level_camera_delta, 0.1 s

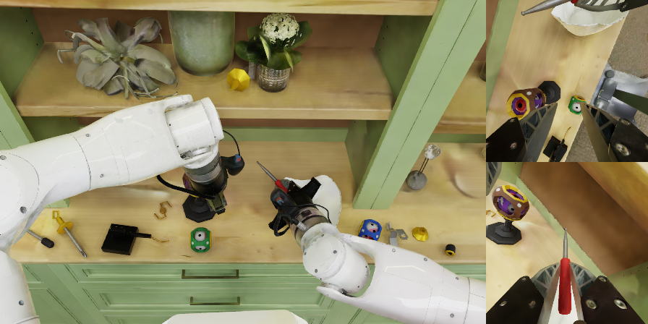R 113 736 544, -23 41 88, 65 -61 45, 16. L -51 734 504, 10 98 19, 37 14 -92, 37. Camera 909, 2 76 65, 100 -2 0

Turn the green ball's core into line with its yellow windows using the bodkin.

R481513490494509510484 L498464512507488487497
